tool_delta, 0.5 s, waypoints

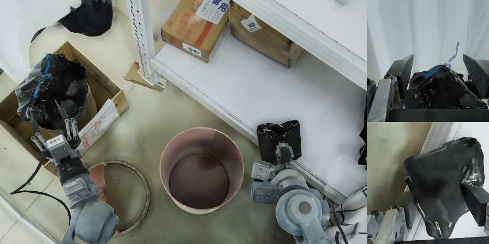R 251 1242 291, 4 77 64, 5 -64 77, 52. L -328 1070 352, -45 -1 89, 89 0 45, 60. Camera 1455, 0 96 29, 100 0 0

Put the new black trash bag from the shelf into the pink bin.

R498502484503499500448 L500500500500500500501
